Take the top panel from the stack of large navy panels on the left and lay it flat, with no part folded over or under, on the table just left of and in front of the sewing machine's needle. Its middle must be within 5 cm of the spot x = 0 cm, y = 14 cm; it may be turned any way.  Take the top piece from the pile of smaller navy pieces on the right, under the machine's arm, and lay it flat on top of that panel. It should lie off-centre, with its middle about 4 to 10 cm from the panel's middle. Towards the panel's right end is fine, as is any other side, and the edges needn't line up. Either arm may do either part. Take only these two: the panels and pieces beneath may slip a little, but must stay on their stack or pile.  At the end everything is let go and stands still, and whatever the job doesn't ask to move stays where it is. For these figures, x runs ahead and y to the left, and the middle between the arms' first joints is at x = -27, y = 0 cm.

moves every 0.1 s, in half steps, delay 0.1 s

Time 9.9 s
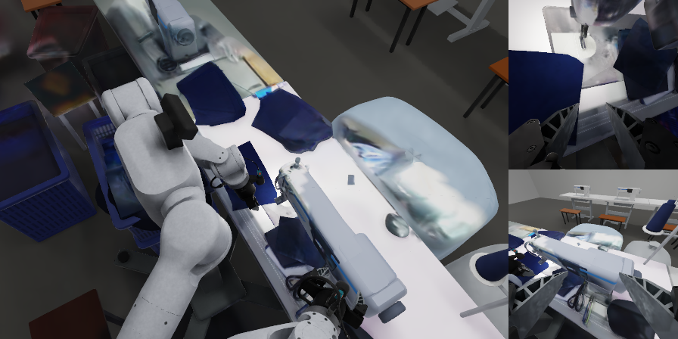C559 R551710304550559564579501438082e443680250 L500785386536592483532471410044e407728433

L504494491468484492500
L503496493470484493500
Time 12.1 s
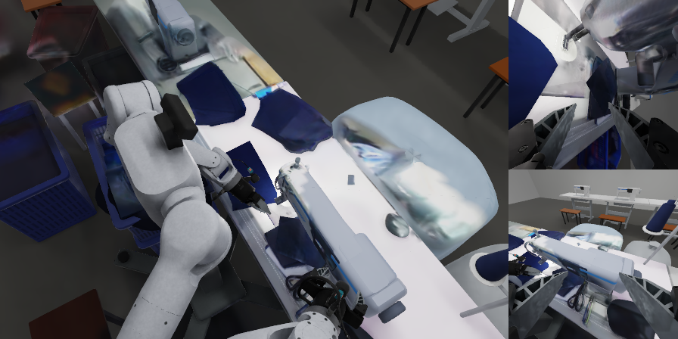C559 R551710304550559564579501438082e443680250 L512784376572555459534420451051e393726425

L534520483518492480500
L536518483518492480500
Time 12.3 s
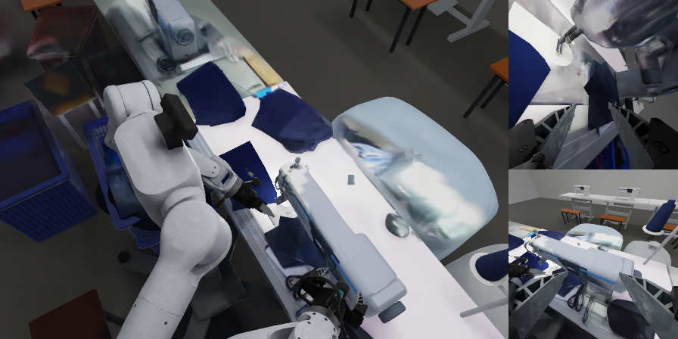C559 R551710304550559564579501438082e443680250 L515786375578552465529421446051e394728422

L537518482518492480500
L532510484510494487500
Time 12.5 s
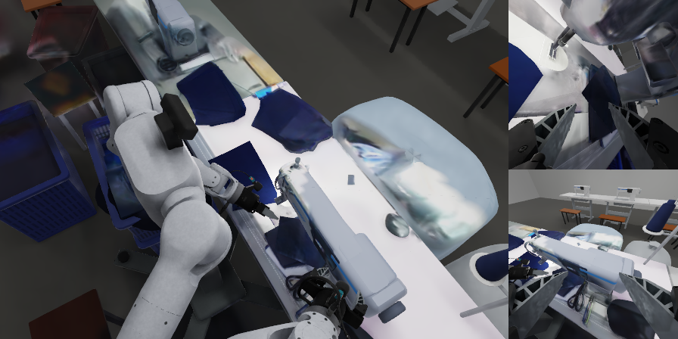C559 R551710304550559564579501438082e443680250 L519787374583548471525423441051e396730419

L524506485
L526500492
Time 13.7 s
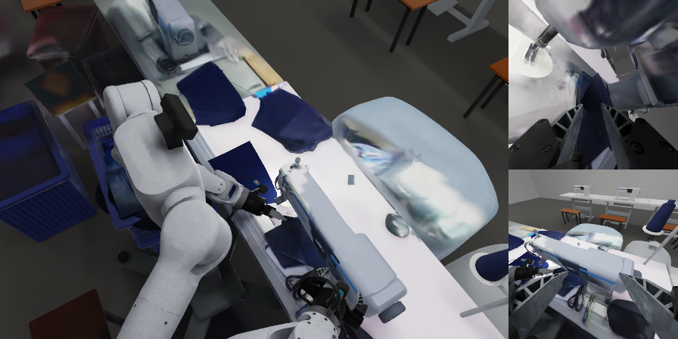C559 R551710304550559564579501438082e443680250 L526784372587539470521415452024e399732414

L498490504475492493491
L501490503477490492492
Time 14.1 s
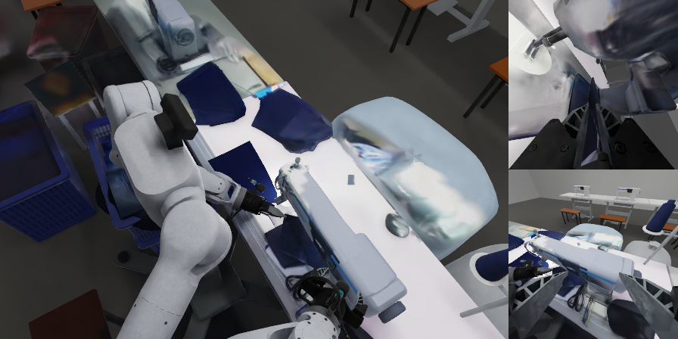C559 R551710304550559564579501438082e443680250 L526781373592526470517406472009e398732411

L500488500483494494500
L500494500490496498491
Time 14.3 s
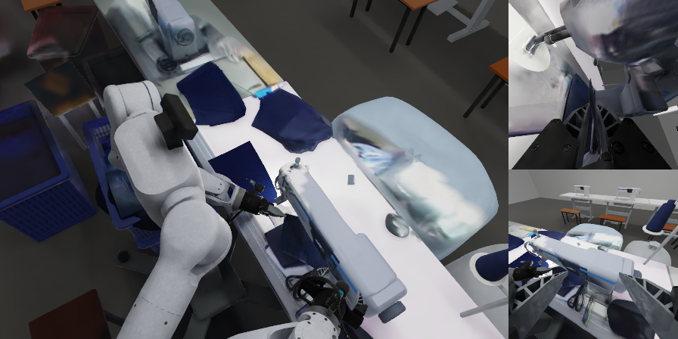C559 R551710304550559564579501438082e443680250 L526780373593523470516404477009e397732410

L499504502496498498491
L482490505
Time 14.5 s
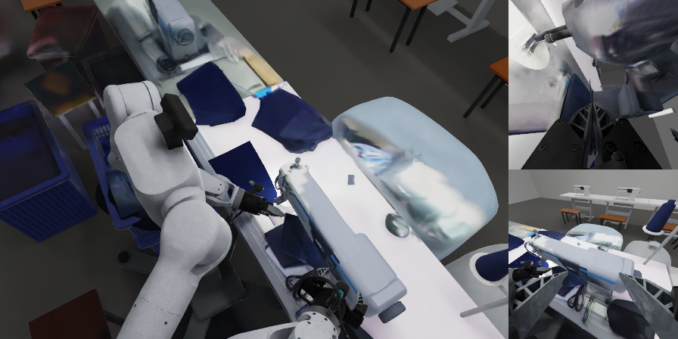C559 R551710304550559564579501438082e443680250 L526779373593521470515403480001e397732410

L466474513
L474480510
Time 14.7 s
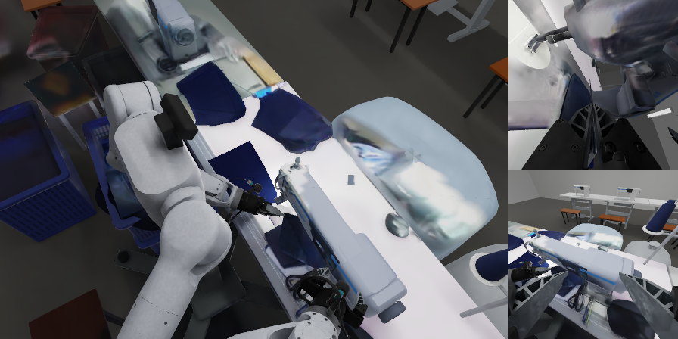C559 R551710304550559564579501438082e443680250 L523777374593521471515403480001e394731410

L491494505
hold
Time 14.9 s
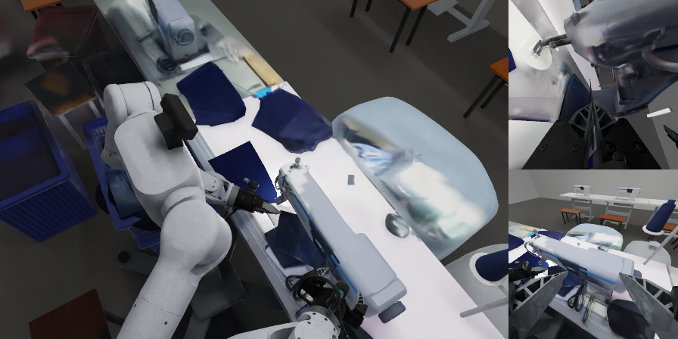C559 R551710304550559564579501438082e443680250 L522776374593521471515403480001e393730411

hold
L470500508
L442498516499500502499
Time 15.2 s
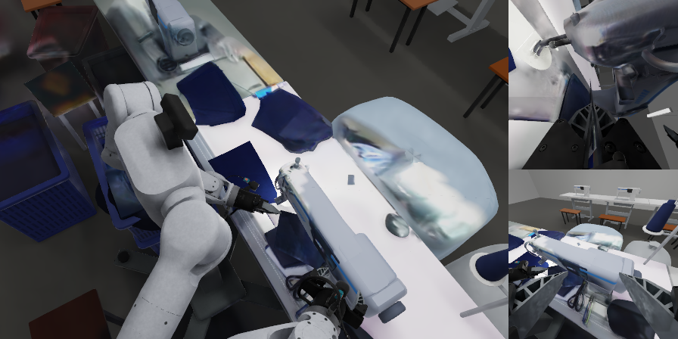C559 R551710304550559564579501438082e443680250 L521776374593520471515403480001e392729412

L429504516
L430500519498500504499
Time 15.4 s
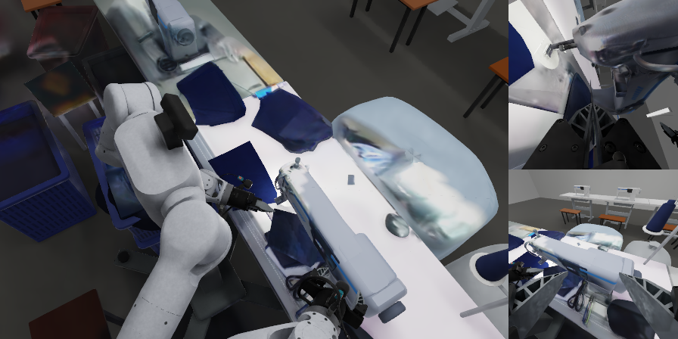C559 R551710304550559564579501438082e443680250 L515776376593521471516403480001e387727413

L427502520
L429502521
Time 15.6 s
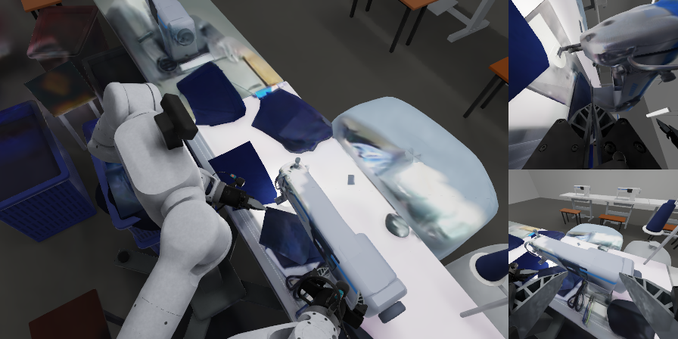C559 R551710304550559564579501438082e443680250 L506776379593522471517403481001e381722416

L432502529498500504499
L435502537
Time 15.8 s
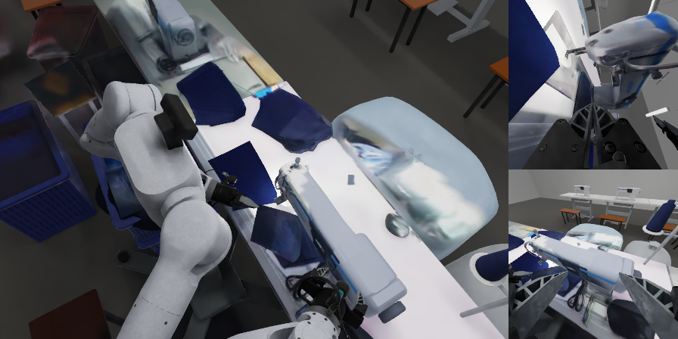C559 R551710304550559564579501438082e443680250 L499776381593522471517403482001e377718419

L437500537500500504499e464458517
L445502545e468460516
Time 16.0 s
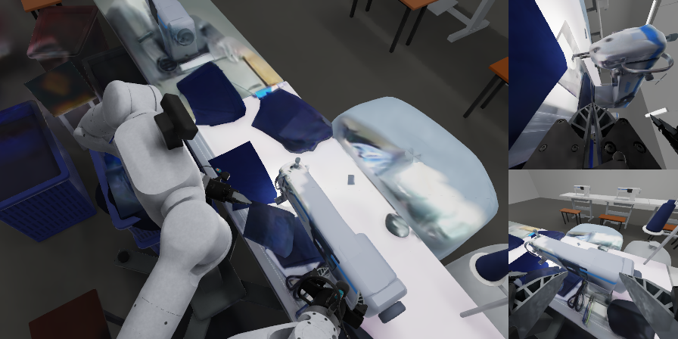C559 R551710304550559564579501438082e443680250 L494776384593523471518403482001e374715421

L454500554498500504499
L458502558
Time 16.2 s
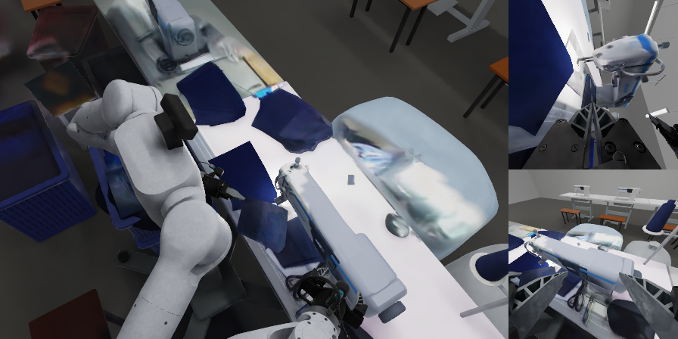C559 R551710304550559564579501438082e443680250 L488776391593524471520403483001e371710423

L466502561498500504499
L470504566
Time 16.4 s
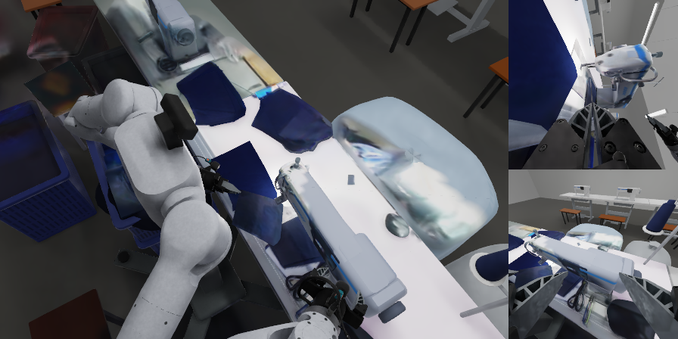C559 R551710304550559564579501438082e443680250 L485776397592524471520403484001e370706427

L476502568499500502499
L482504569
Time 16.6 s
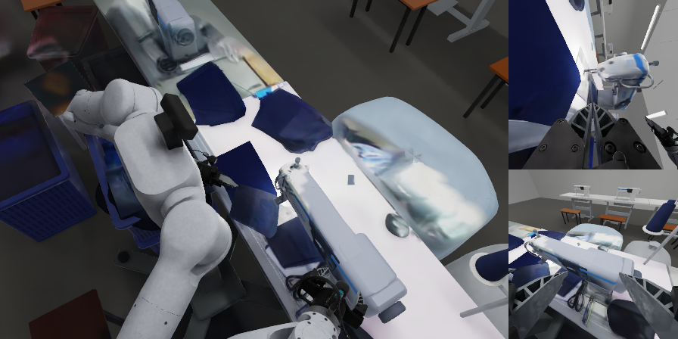C559 R551710304550559564579501438082e443680250 L482775404592524470521403485001e369704430

L487508573500500504499
L489508572
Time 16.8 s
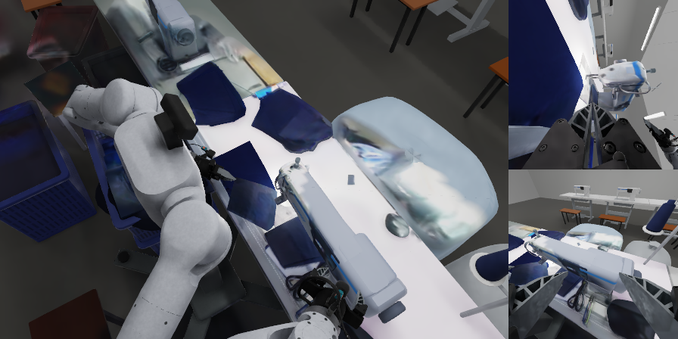C559 R551710304550559564579501438082e443680250 L481776411592525470522404486001e370702433

L494506572
L498506573e508500512
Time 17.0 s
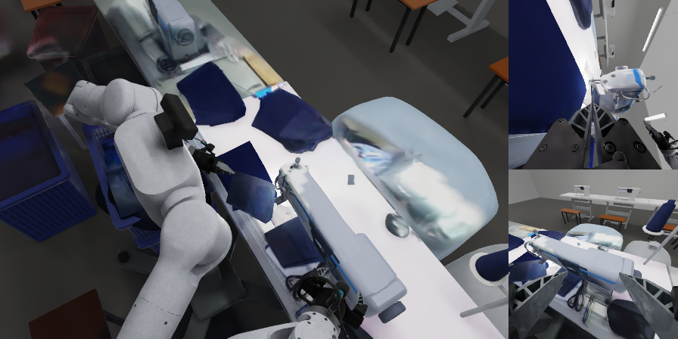C559 R551710304550559564579501438082e443680250 L480777418592526470523404486001e370701435

L500504555e506504505
L502514540
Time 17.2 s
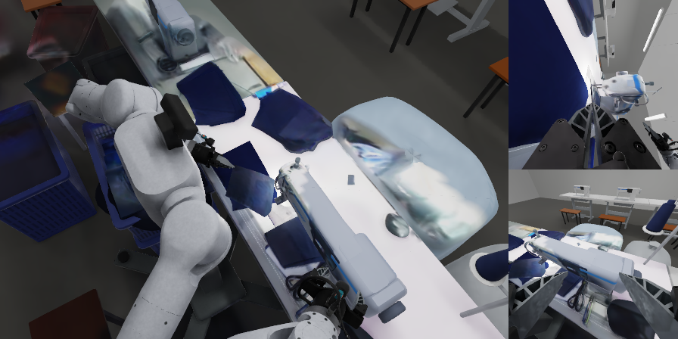C559 R551710304550559564579501438082e443680250 L480777423592526470523404485001e371701436

L499524530
L502520521501500503515
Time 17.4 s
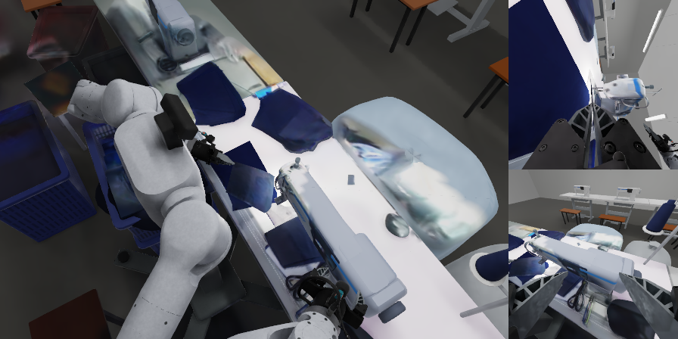C559 R551710304550559564579501438082e443680250 L480779426592526470523404485001e372702436

L504512506500500504515
L504512500500500511527
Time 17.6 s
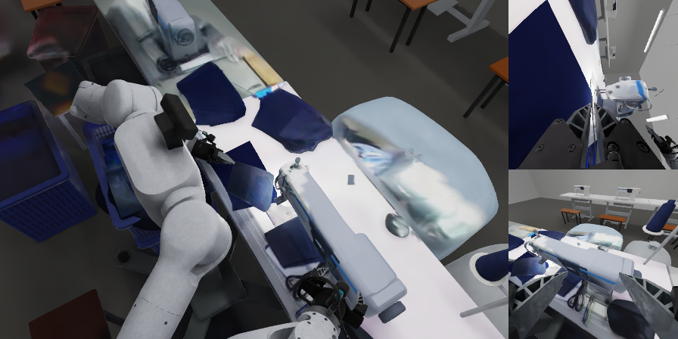C559 R551710304550559564579501438082e443680250 L480781428591528471524404485014e373703436

L505514498501498518518
L505512498501498518525
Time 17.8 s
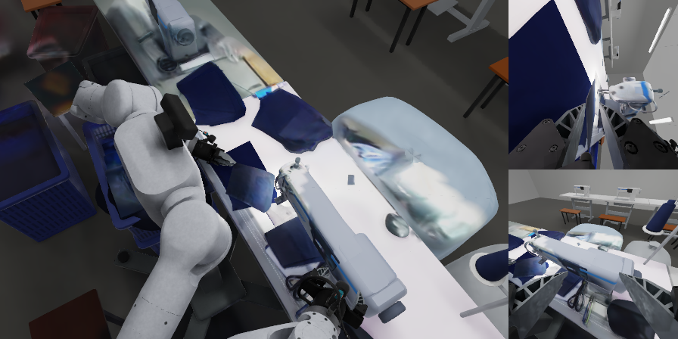C559 R551710304550559564579501438082e443680250 L480783428590532471529406485026e373702437

L506512496501500518517
L505514498501500518518
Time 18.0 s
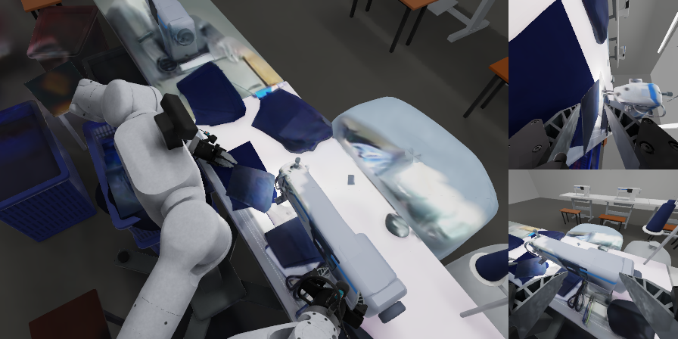C559 R551710304550559564579501438082e443680250 L481784428588539472536408485042e373701437

L507512499499500517511
L487504505500500511506
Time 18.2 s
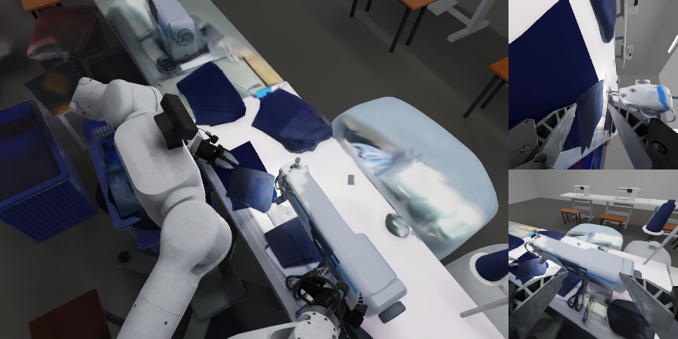C559 R551710304550559564579501438082e443680250 L481787428584547472544411486055e373700438

L471494511
L459472512
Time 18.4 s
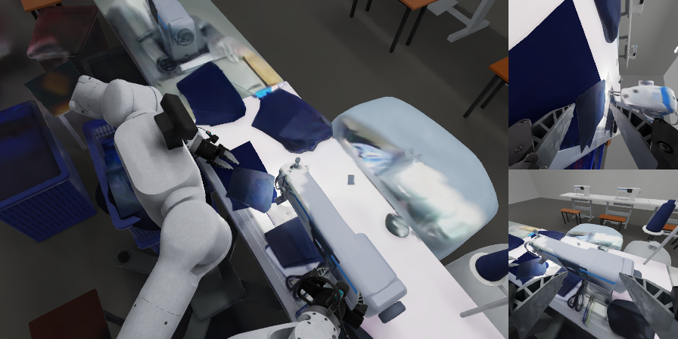C559 R551710304550559564579501438082e443680250 L478786429584547472544412485056e372698440

L459448512
L464432508
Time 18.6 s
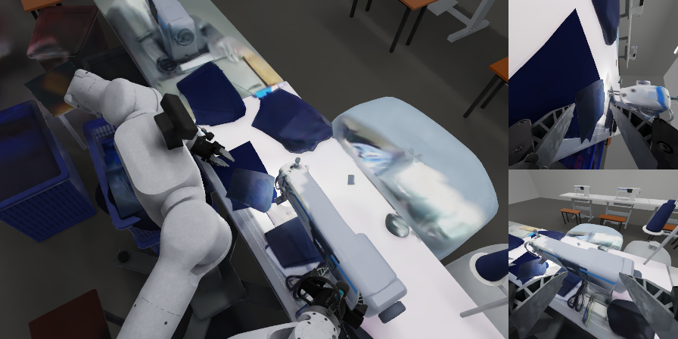C559 R551710304550559564579501438082e443680250 L475780431584547473544412486056e370691442

L463430503e479416512
L477458498e484454497
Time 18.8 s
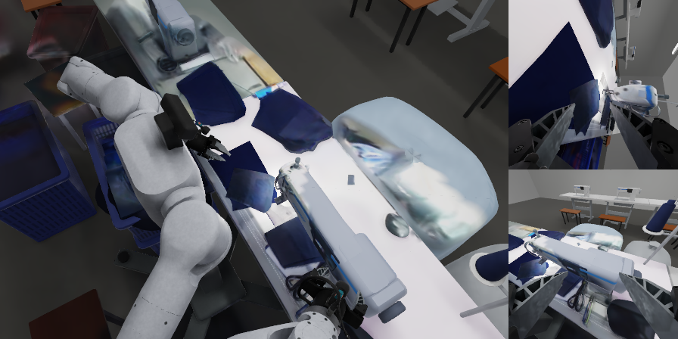C559 R551710304550559564579501438082e443680250 L472775432584547473544412485056e369685444

L489488500
hold
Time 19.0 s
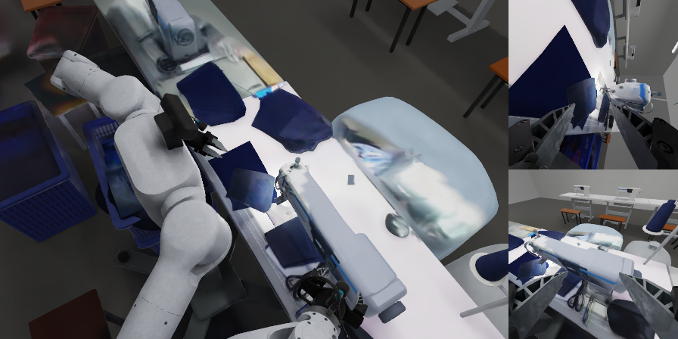C559 R551710304550559564579501438082e443680250 L470771432584547472545412485056e367681444

hold
hold
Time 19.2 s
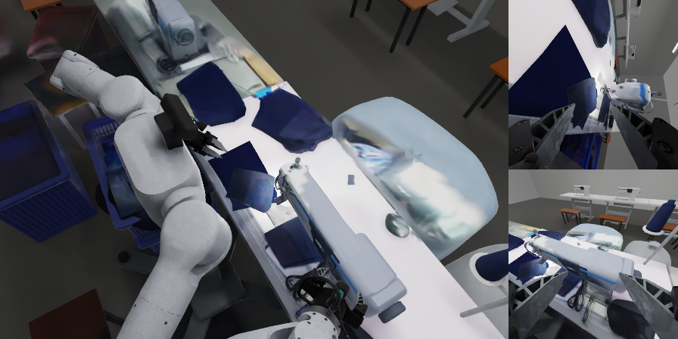C559 R551710304550559564579501438082e443680250 L470771432584547472545412485056e367680444

hold
hold
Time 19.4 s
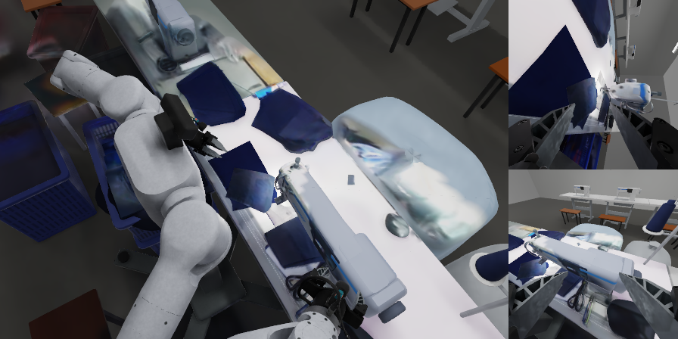C559 R551710304550559564579501438082e443680250 L470771432584547472545412485056e367680443

hold
hold
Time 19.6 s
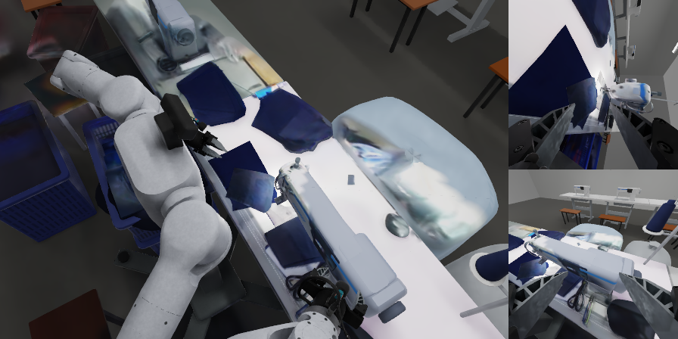C559 R551710304550559564579501438082e443680250 L470771432584547472545412485056e367680443

hold
hold
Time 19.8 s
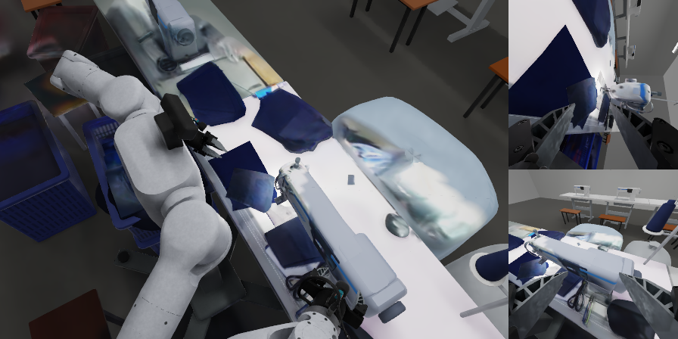C559 R551710304550559564579501438082e443680250 L470771432584547472545412485056e367680443

hold
hold
